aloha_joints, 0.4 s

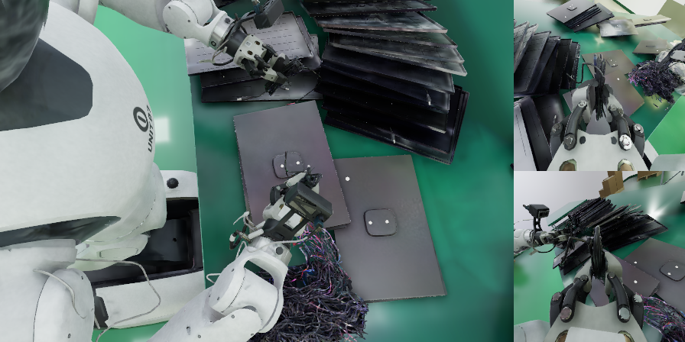R joints -91 -59 80 -129 -31 -14 37, 381 -49 281, 56 82 -10, 75 -56 -36, 7. L joints 118 -39 -100 -134 29 -6 -18, 380 201 253, 77 -57 -28, -52 -82 25, 7. Camera 263 -237 867, 4 34 -94, 99 -13 0
[2.054, -0.682, -1.751, -2.339, 0.501, -0.100, -0.315, 0.06, -1.580, -1.024, 1.400, -2.259, -0.537, -0.250, 0.650, 0.06]

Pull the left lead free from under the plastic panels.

[2.007, -0.664, -1.719, -2.338, 0.484, -0.084, -0.345, 0.00, -1.541, -1.033, 1.374, -2.249, -0.521, -0.232, 0.680, 0.00]
